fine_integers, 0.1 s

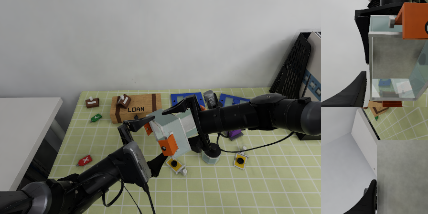R 293 21 178, 14 89 -43, -50 -31 -81, 86. L 267 63 174, 67 -73 -12, -50 -33 -80, 100. Camera 13 42 567, 67 2 -74, 0 -100 -3
29266,2084,17816,-19286,6133,1936,8592,26670,6301,17377,-14615,17741,-20316,9980

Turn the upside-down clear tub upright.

29279,2088,17833,-19275,6141,1936,7360,27251,5699,17397,-14541,17709,-20287,9980
